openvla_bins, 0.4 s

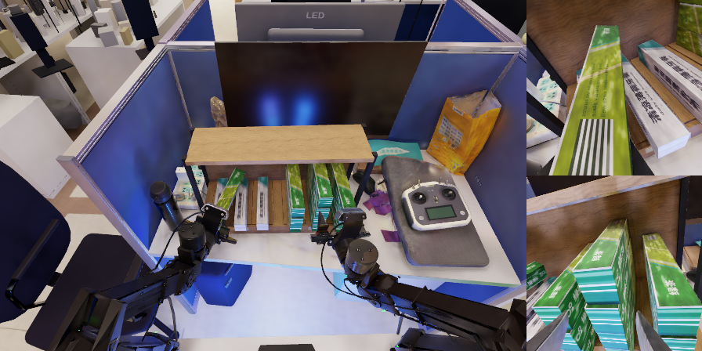R 191 111 755, -17 -67 72, 97 -1 23, 58. L -143 131 842, 20 -49 85, 93 37 -1, 33. Camera 849, -3 -66 -75

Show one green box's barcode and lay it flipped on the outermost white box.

123 126 129 130 150 126 168 124 129 135 120 128 95 0
